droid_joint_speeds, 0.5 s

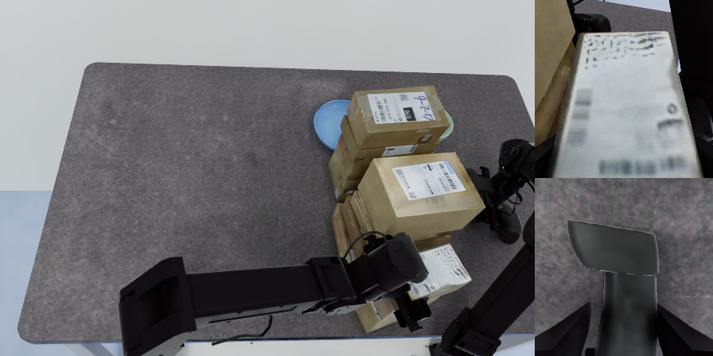R joints -27 114 81 -55 0 -104, 329 -475 36, 1 -2 -100, 97 -23 2, 47. L joints -78 93 70 -9 -3 1, 110 -175 209, 21 -82 -53, -97 -24 -2, 73. Camera -116 189 911, 53 -14 -84, -8 -99 11

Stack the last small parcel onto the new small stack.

[-0.01, 0.01, -0.03, 0.05, -0.01, 0.00, 0.97, 0.00, 0.00, 0.00, 0.00, 0.00, 0.00, 0.65]
